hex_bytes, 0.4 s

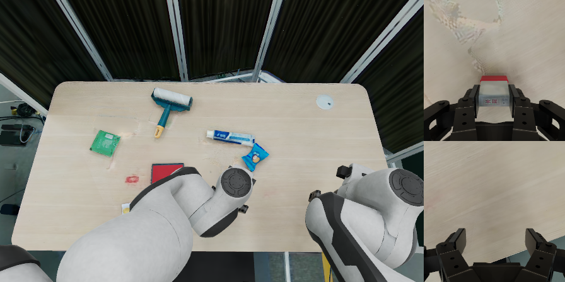R 350 742 77, 0 100 -1, 92 -1 -40, 68. L 57 848 105, 0 100 -1, 86 -1 -51, 32. Camera 905, 1 93 37, 100 -1 0

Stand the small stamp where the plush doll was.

8008008008008008003437FF8008027EA80580840E
